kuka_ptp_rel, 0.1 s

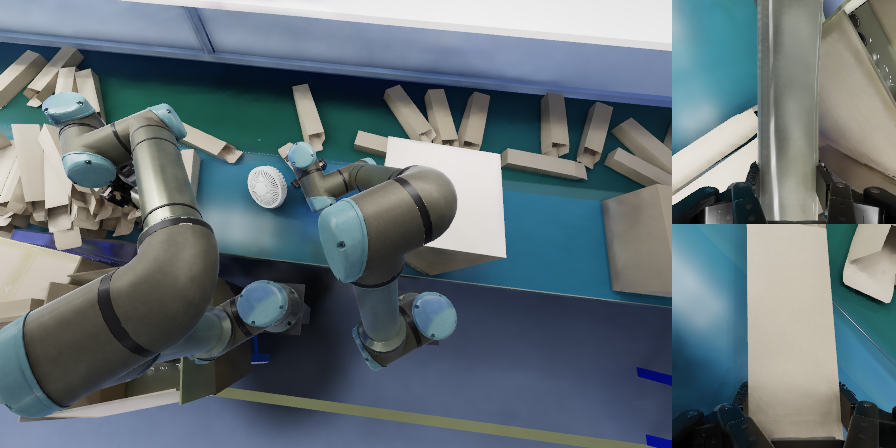R joints 119 -64 116 -159 -97 166, 475 157 26, 31 2 -95, 64 -74 19, 69. L joints 124 -91 107 -100 -79 -32, 262 617 225, -21 10 -97, -89 39 23, 47. Camera -40 34 972, 34 2 -94, 7 -100 1

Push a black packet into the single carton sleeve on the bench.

R: GRIP(68.0)
L: PTP_REL {A1 -2.39, A2 1.84, A3 -1.35, A4 -0.31, A5 -0.08, A6 -0.75}
L: GRIP(6.7)
